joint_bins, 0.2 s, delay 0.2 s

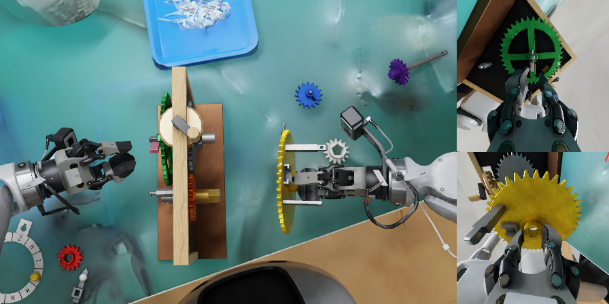R joints -86 -27 47 -98 40 -20 34, 288 -141 130, 33 91 -27, -16 -23 -96, 36. L joints 43 -53 -24 -52 -67 10 -70, 421 130 150, 6 -97 -22, 69 -12 72, 17. Camera 233 5 946, 17 -5 -98, -30 -96 0

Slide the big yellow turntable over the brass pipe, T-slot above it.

134 109 124 144 123 115 135 0 128 128 128 128 128 128 128 36
